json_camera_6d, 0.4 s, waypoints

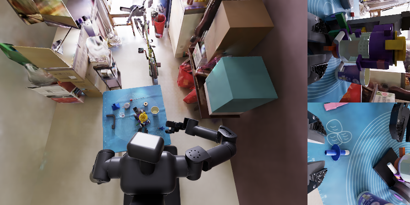R 124 250 1256, -50 24 84, 14 -93 35, 34. L -101 258 1249, 9 -82 57, 100 9 -2, 23. Camera 1341, -1 -35 -94
{"right": {"position": [0.124, 0.250, 1.256], "rotation": [-0.857, -0.288, -0.428, 0.139, -0.928, 0.346], "gripper": 0.034}, "left": {"position": [-0.101, 0.258, 1.249], "rotation": [0.033, -0.566, -0.824, 0.995, 0.092, -0.023], "gripper": 0.023}}

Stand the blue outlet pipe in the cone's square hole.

{"right": {"position": [0.134, 0.253, 1.261], "rotation": [-0.772, -0.324, -0.547, 0.142, -0.926, 0.349], "gripper": 0.036}, "left": {"position": [-0.101, 0.258, 1.250], "rotation": [0.033, -0.565, -0.824, 0.996, 0.092, -0.023], "gripper": 0.023}}
